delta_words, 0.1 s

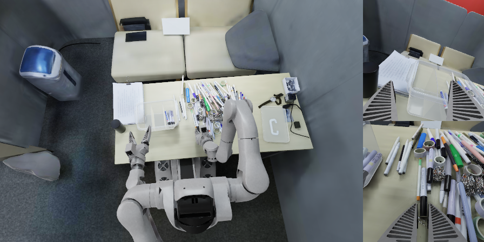R 113 1252 359, -14 80 59, 97 0 23, 23. L -255 1065 307, -8 37 93, 93 -31 21, 119. Camera 1272, -1 95 32, 100 1 0

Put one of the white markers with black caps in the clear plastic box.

R right 1 tipaway 0 close 15 L close 1
